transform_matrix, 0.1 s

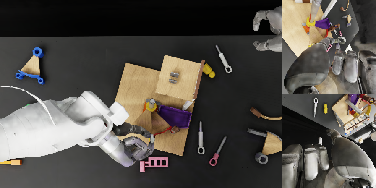R 583 -268 250, 2 26 -97, -100 6 0, 30, tips -50 -75 196, -46 -112 196, -26 -77 96, -8 -80 90, 10 -86 79. L 311 9 161, 28 -83 -47, -95 -30 -3, 9, tips -43 86 189, -42 103 190, -25 79 99, -6 81 93, 14 87 84. Camera 260 33 1030, 20 0 -98, 2 -100 0
right matrix: -0.055 -0.998 0.015 0.583 -0.964 0.057 0.258 -0.268 -0.259 0.000 -0.966 0.250; gripper: 0.030; thumb: -0.050 -0.075 0.196; index: -0.046 -0.112 0.196; middle: -0.026 -0.077 0.096; ring: -0.008 -0.080 0.090; little: 0.010 -0.086 0.079
left matrix: 0.115 -0.952 0.284 0.311 -0.460 -0.305 -0.834 0.009 0.880 -0.035 -0.473 0.161; gripper: 0.009; thumb: -0.043 0.086 0.189; index: -0.042 0.103 0.190; middle: -0.025 0.079 0.099; ring: -0.006 0.081 0.093; little: 0.014 0.087 0.084

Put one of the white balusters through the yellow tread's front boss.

right matrix: -0.055 -0.998 0.014 0.583 -0.964 0.057 0.259 -0.268 -0.259 0.001 -0.966 0.249; gripper: 0.031; thumb: -0.049 -0.075 0.196
left matrix: 0.117 -0.952 0.283 0.311 -0.462 -0.304 -0.833 0.009 0.879 -0.034 -0.475 0.157; gripper: 0.000
